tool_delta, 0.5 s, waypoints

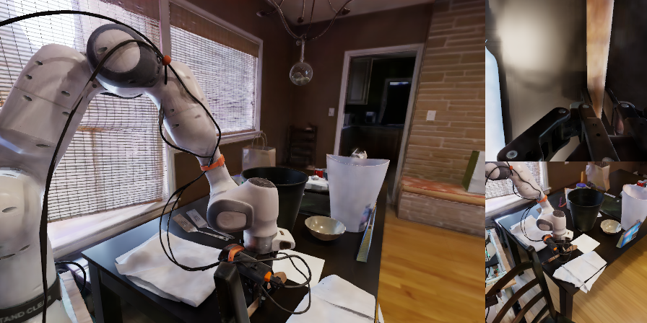R 54 521 562, 0 100 0, -79 1 61, 18. Camera 538, 0 22 98, 100 -2 0

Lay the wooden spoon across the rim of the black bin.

R501502460499501500482
